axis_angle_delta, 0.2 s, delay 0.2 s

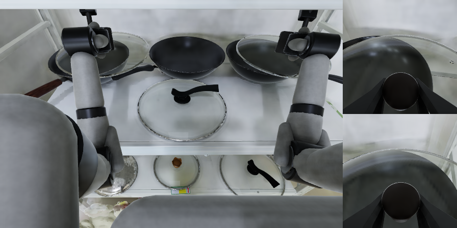R 690 -360 -243, 91 -23 -34, -25 -97 -1, 36. L 670 309 -225, 93 16 -34, 17 -99 0, 36. Base. Camera 63 60 21, 70 0 -72, 0 -100 0

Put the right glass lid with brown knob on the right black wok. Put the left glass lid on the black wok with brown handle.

right position: 3.0 -0.1 -0.7; rotation: 0.05 0.62 -0.78 0.8; gripper: 0.0
left position: 2.9 3.5 -1.1; rotation: -0.36 0.38 0.85 2.3; gripper: 0.0
base: 0.0 0.0 -0.1
